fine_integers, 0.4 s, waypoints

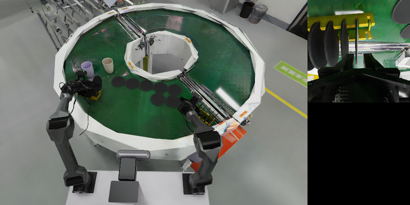R 434 -317 128, 54 -41 -74, 69 71 11, 15. L 568 332 161, 68 -28 -67, 20 96 -19, 4. Camera -147 -47 1011, 56 -2 -83, 1 -100 3
43379,-31667,12821,9548,22117,-2229,1515,56774,33209,16065,1444,23292,-3241,442

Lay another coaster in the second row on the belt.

43375,-31749,12816,9577,22144,-2344,1542,58837,23222,14065,-5654,23771,-7254,0
